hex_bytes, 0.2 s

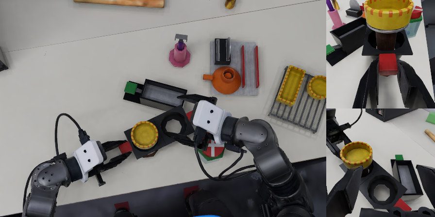R 27 810 211, -86 39 33, 32 -8 94, 68. L -85 883 156, 84 34 42, 44 1 -90, 22. Camera 958, 0 96 27, 100 0 0

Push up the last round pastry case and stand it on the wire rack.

8256EE898A587CD77728E7F9809804800800800E8A
